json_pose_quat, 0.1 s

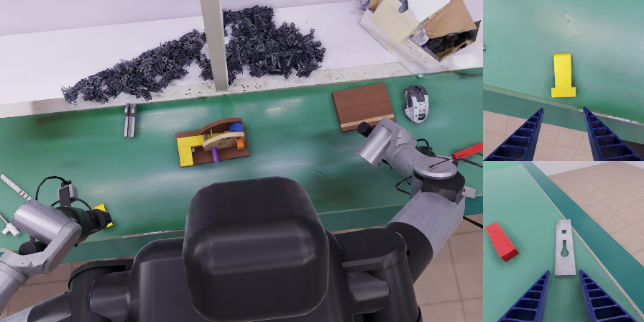R 187 -614 14, -37 -78 -50, -90 44 -1, 43. L 162 383 72, 9 2 -100, 28 -96 1, 56. Camera 82 -11 1159, 20 -2 -98, -11 -99 0
{"right": {"position": [0.187, -0.614, 0.014], "rotation": [0.421, 0.458, -0.736, 0.267], "gripper": 0.043}, "left": {"position": [0.162, 0.383, 0.072], "rotation": [0.002, -0.989, -0.143, -0.045], "gripper": 0.056}}

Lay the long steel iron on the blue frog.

{"right": {"position": [0.184, -0.616, 0.010], "rotation": [0.423, 0.458, -0.735, 0.267], "gripper": 0.039}, "left": {"gripper": 0.058}}
